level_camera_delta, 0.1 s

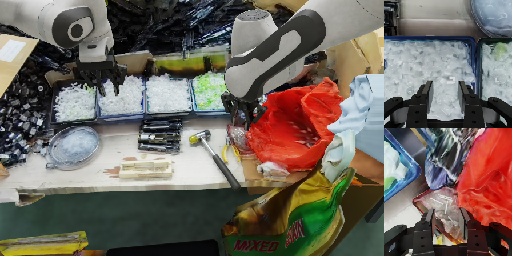R 131 667 655, 2 100 -1, 83 -2 -55, 30. L -261 621 753, 0 100 -1, -100 0 -9, 30. Camera 727, -1 72 69, 100 2 0

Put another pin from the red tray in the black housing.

R500500500502522501501 L500500500500500500500
